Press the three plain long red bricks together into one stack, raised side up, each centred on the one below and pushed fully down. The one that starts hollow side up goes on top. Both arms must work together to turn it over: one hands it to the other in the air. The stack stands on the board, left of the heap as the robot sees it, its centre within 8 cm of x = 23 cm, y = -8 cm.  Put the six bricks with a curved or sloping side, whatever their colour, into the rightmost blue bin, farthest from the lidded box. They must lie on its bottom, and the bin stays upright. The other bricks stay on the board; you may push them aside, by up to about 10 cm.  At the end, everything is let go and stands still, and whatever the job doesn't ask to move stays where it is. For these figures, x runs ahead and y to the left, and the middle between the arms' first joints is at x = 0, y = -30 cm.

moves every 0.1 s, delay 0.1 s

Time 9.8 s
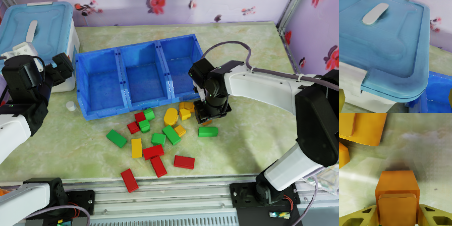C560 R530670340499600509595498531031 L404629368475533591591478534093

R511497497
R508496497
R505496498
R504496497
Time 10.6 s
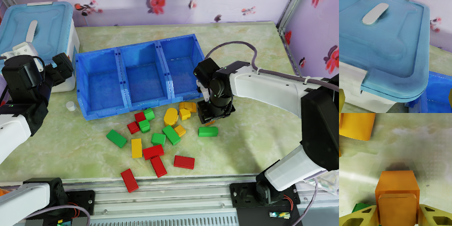C560 R532669340498599510595498531031 L404629368475533591591478534093

R501500499
hold
hold
R500501500500500500516
R500500500500500500516
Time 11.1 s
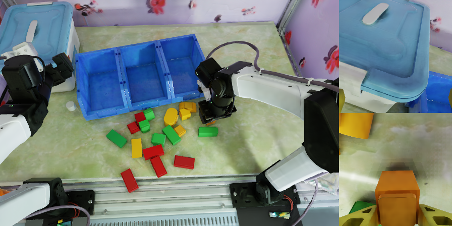C560 R533669339498599510595499531031 L404629368475533591591478534093

R500500501500500500514
hold
hold
hold
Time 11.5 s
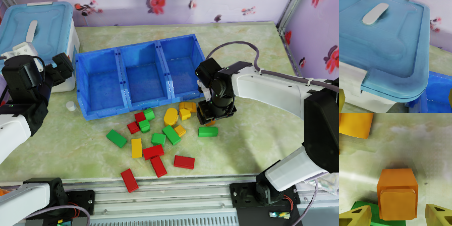C560 R533669339498599510595499531045 L404629368475533591591478534093

R500493501
R500486501
R500474501
R499461502
R494456500507499503500
R491458495511498504500
R484467489515498504500
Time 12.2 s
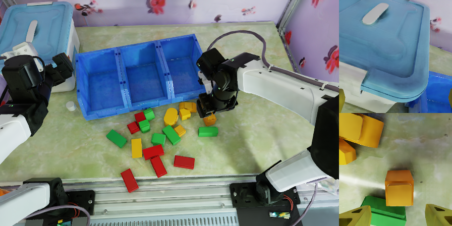C560 R531659342494598517595500531045 L404629368475533591591478534093

R477476488518498504500
R474491489519500504500
R473498496521502505500
R472503506524504507500
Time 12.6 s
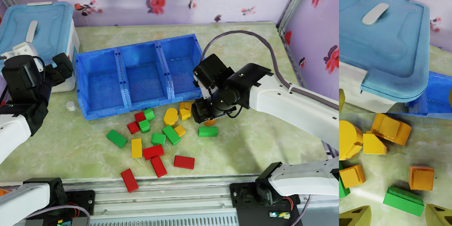C560 R524652335486594531592501539045 L404629368475533591591478534093

R471504512526505508500
R478501515521506508500
R481500519521506508500
R484499521520505509500
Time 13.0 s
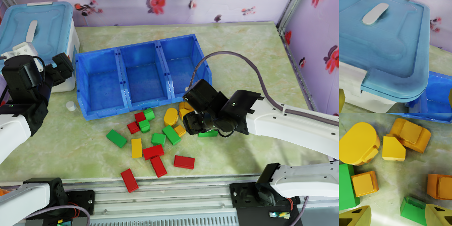C560 R518657333481587545591499540045 L404629368475533591591478534093

R486501517518504508500
R489499517514504507500
R489495517512504506500
R491496516509504505500
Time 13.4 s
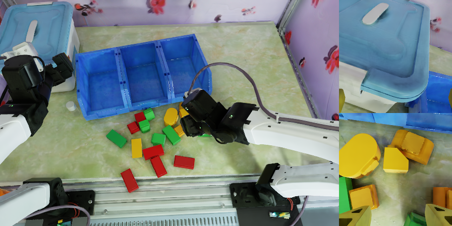C560 R516661335478581554592499539045 L404629368475533591591478534093

R494500513507504503500
R496504512505503502500
R497508511504503501500
R497507509504503500500
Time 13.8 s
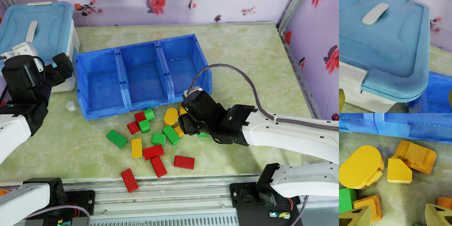C560 R514661337476578557592500539045 L404629368475533591591478534093

R498504509504503500500
R498501508504503500500
R499500508504503500500
R500500507503503500500
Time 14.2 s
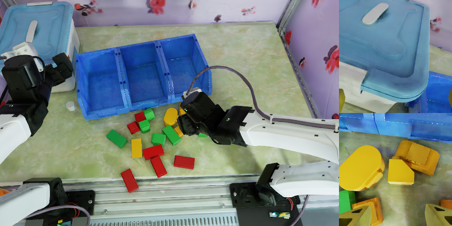C560 R514662337475578558592501539045 L404629368475533591591478534093

R500501507503503500500
R500501506502502500500
R500500504
R500499503
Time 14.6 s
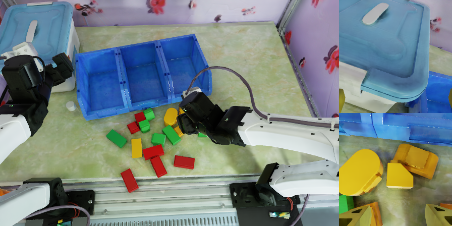C560 R513663339476577560593500537045 L404629368475533591591478534093

hold
hold
hold
hold
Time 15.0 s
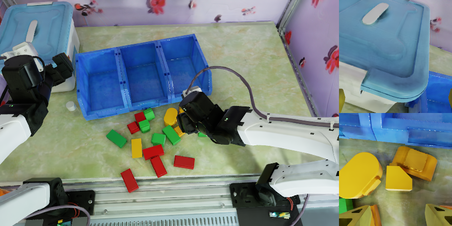C560 R513662339476576560593500537045 L404629368475533591591478534093

hold
R498494499498505500500
R496487498495510500500
R492480499493517499500
R488475499491520500500
R488479497489523499500
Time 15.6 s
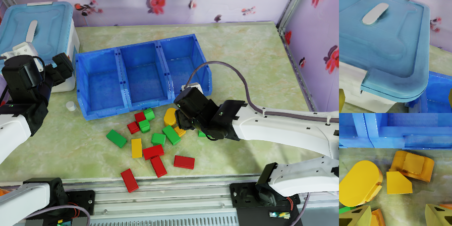C560 R511659341482578560596502527045 L404629368475533591591478534093

R493485494487525497500
R493491492486525496515
R492493491486525495515
R492499491486526495533
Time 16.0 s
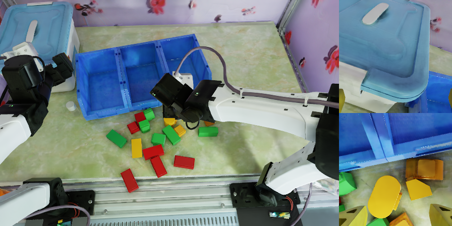C560 R502653343495584554600506501060 L404629368475533591591478534093

R493503490486526495526
R498511489486525495515
R503514488487523495500
R506512487488518495500
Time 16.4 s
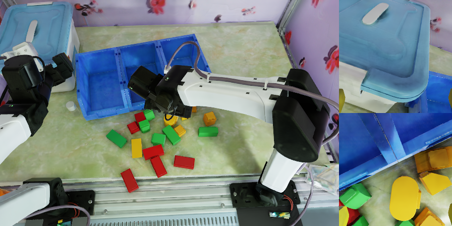C560 R497655345505588547598506479087 L404629368475533591591478534093

R507510487491512496500
R507508487493506496500
R507507487494503496500
R507509488494501496500
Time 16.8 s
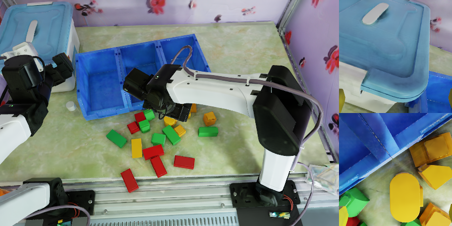C560 R497658345511590542594504467087 L404629368475533591591478534093

R507512489494501496500
R507514489494500496500
R507515488494500496500
R506513489494499496500
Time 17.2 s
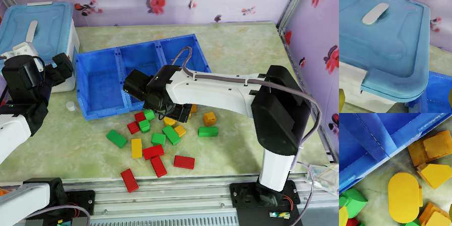C560 R497660344512590541594503466087 L404629368475533591591478534093

R505510490495500496500
R505508490495500497500
R505507490495500497500
R505507490495499496500
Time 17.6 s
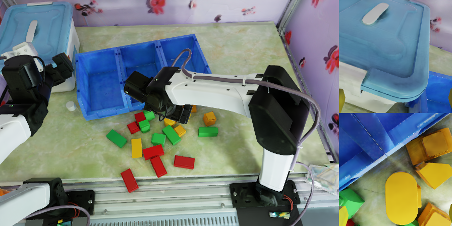C560 R497661344512591540594503466087 L404629368475533591591478534093

R506507490495499496500
R505506491496499497500
R505504493496500497500
R505502494497500497500
R504501496498500498500
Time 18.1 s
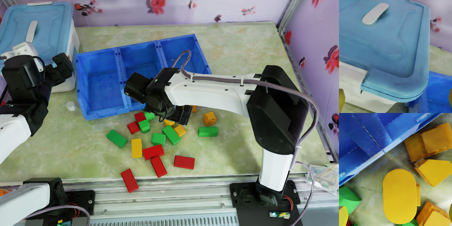C560 R498662343513591538594501466087 L404629368475533591591478534093

R503500497
R502499498
R501499499
hold
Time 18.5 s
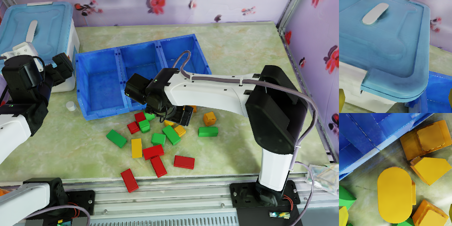C560 R499663342514592537594499466087 L404629368475533591591478534093

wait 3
R500505500
R500512500
R499511500
R496512503
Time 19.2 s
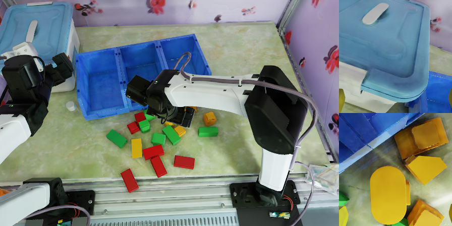C560 R501665341517592535594496466087 L404629368475533591591478534093

R492513506502499503500
R493515506502499502500
R493515506502499502500
R493513506502499503500
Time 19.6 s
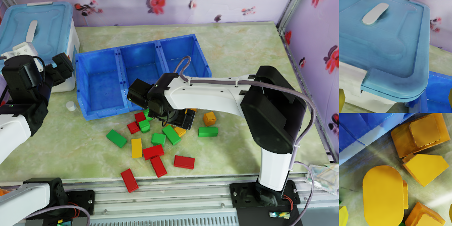C560 R501668341517592535594496466087 L404629368475533591591478534093

R493512506502499503500
R493511507502499503500
R493511507502499502500
R493509506502499502500
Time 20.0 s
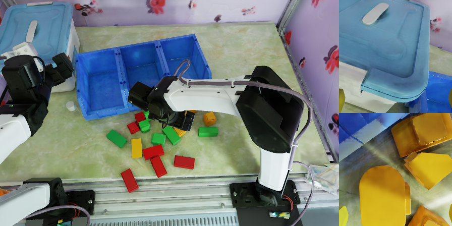C560 R500670341516592536594497466087 L404629368475533591591478534093

R493506506502499502500
R494505506502499502500
R495504505502499502500
R495504505
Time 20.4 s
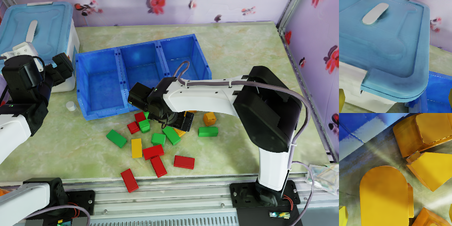C560 R500671342516592536594497466087 L404629368475533591591478534093

R495504505
R496503505
R497502504
R499501502
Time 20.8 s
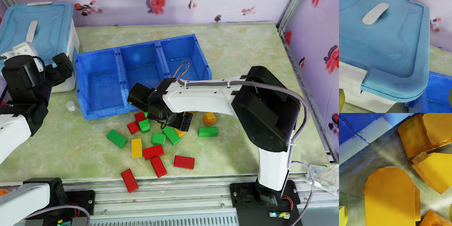C560 R499672342515592537594499466087 L404629368475533591591478534093

hold
hold
hold
hold
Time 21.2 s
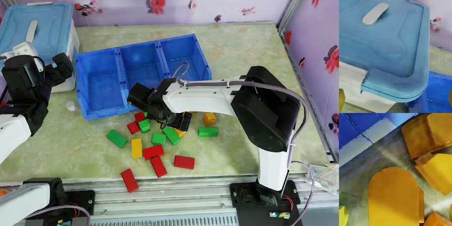C560 R498673342514592537594499467087 L404629368475533591591478534093

R501499500500500500460
R501499500500500500460
R501499500500500500460
R500499500500500500460
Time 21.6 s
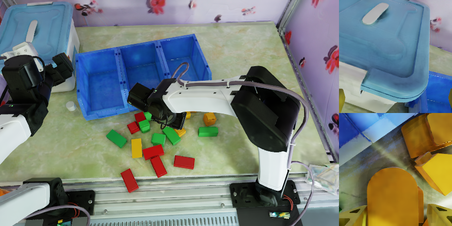C560 R499673342514592537594499467045 L404629368475533591591478534093

R500499500500500500460
R500499500500500500460
R500499500500500500460
R499492499
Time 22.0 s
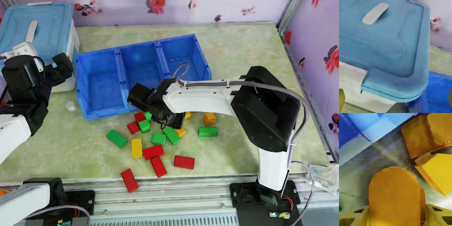C560 R499673342514592537594499467042 L404629368475533591591478534093

R498485498
R499472497
R499460497
R501444498
R505432498502500502490
R517426504503497502490
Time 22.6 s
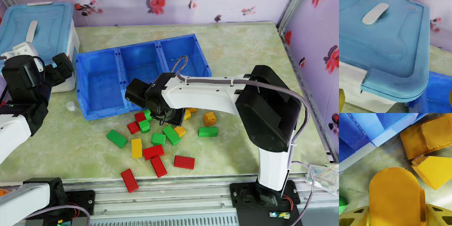C560 R498666343516592536594497467042 L404629368475533591591478534093

R528427511503494502490
R533439520503492501490
R532450527502492501490
R522461530502490502490
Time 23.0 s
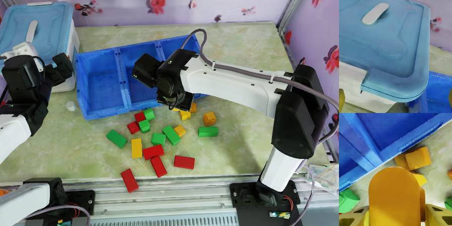C560 R506647349512591540596500471042 L404629368475533591591478534093

R514466531502488503490
R507469533502486505490
R502469537503485507490
R497473540503484508490
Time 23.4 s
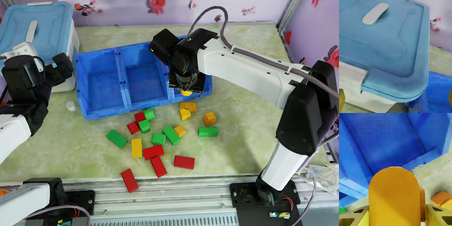C560 R513642359510591540598499480042 L404629368475533591591478534093

R493479543504484508490
R487487546504483509490
R484492548504482509490
R482493549504481510490
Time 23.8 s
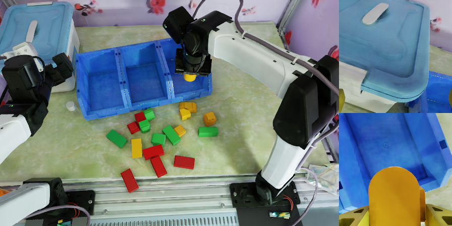C560 R515640371502592540600502492042 L404629368475533591591478534093

R480491550505480511490
R478491550506479512490
R477492550506478512490
R476493547506478513490
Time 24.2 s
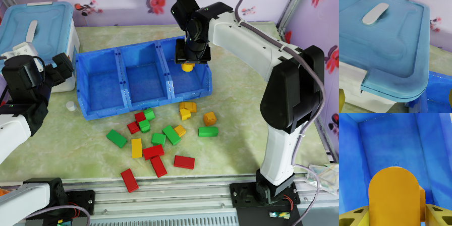C560 R513643384491592538599507508042 L404629368475533591591478534093

R477493544506479512490
R479490532506484511490
R479489528507486511490
R480488525507487510490
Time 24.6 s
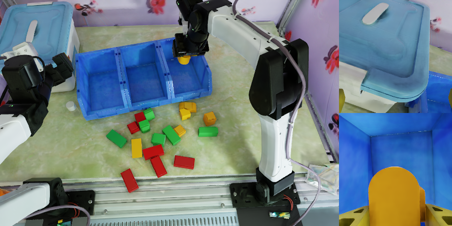C560 R510646392481592536597511522042 L404629368475533591591478534093

R481488527507489510490
R484489527506492509490
R486490524506495508490
R487489521505496508490
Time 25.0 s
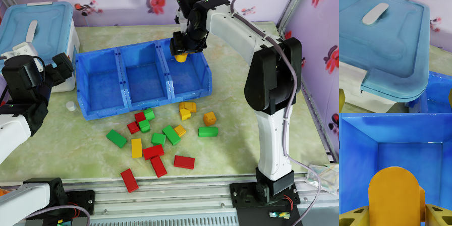C560 R508648397476591535595514529042 L404629368475533591591478534093

R487489518505497507490
R488489518505498507490
R489491517505498507490
R490492516505498507490
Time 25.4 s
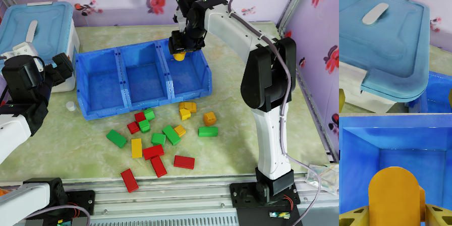C560 R507649399475590535594514530042 L404629368475533591591478534093

R490490515505498507490
R490487515505499507490
R490486514506499507490
R490485514506499507490
